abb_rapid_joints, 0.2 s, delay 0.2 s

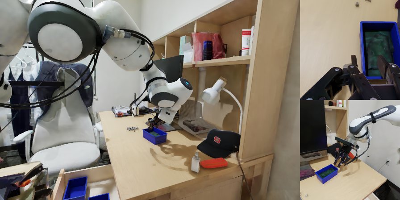R joints -46 51 49 -98 8 131 77, 673 72 106, 3 67 -75, 100 -2 2, 39. Camera 191 -551 390, 58 80 -16, 81 -59 2
MoveAbsJ [-46.5,50.5,49.1,-97.8,8.5,130.9,77.0], vmax, fine, tool0;
g_MoveTo 39.4;

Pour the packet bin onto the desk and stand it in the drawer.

MoveAbsJ [-44.0,49.9,48.2,-95.7,9.5,128.9,78.8], vmax, fine, tool0;
g_MoveTo 39.6;
